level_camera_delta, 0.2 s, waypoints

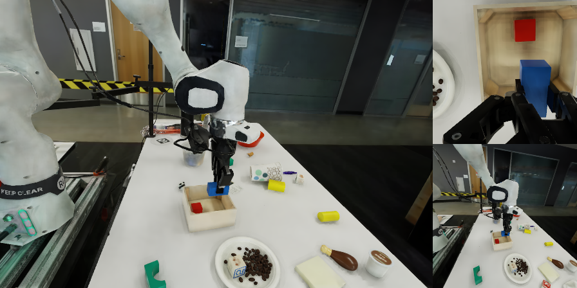R 38 365 519, -2 100 -1, -26 1 97, 29. Camera 463, 4 40 91, 100 -9 0

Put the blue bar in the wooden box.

R495500497501496499471
